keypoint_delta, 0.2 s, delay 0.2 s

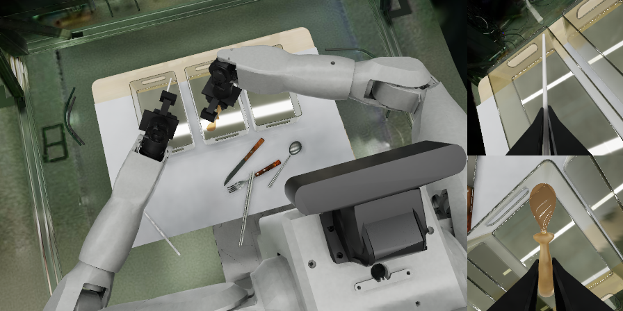R -47 1031 362, -9 98 -19, -91 -1 41, 17. L -230 1018 337, -9 73 67, 92 33 -23, 6. Camera 1124, 0 98 19, 100 0 0

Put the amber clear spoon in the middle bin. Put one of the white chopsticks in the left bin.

R497537503486500507517500492 L496542504493497503503500500
